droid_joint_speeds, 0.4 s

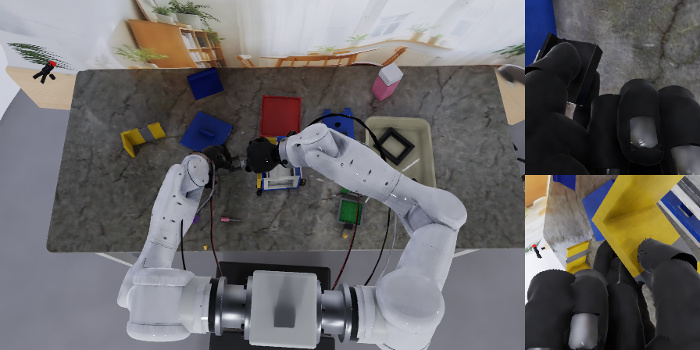R joints -32 -59 20 -98 -96 -47 -7, 428 66 213, 30 5 -95, 1 -100 -5, 9, tips -3 -135 206, 2 -143 192, -25 -123 111, 3 -113 108, 6 -116 93. L joints 85 -66 -76 -97 39 31 -41, 452 159 73, 7 -89 -46, 72 36 -60, 10, tips 24 145 192, 30 158 181, -4 137 98, 19 125 96, 23 129 78. Camera -14 32 1277, 34 2 -94, 4 -100 0

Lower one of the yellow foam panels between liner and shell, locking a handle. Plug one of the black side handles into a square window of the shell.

[0.49, -0.18, -0.42, 0.67, -0.24, 0.03, -0.87, 1.00, 0.000, 0.000, 0.000, 0.000, 0.000, 0.000, 0.000, 0.000, 0.000, 0.000, 0.000, 0.000, 0.000, 0.000, 0.000, -0.25, 0.03, 0.08, 0.21, -0.09, -0.01, -0.35, 1.00, 0.000, 0.000, 0.000, 0.000, 0.000, 0.000, 0.000, 0.000, 0.000, 0.000, 0.000, 0.000, 0.000, 0.000, 0.000]
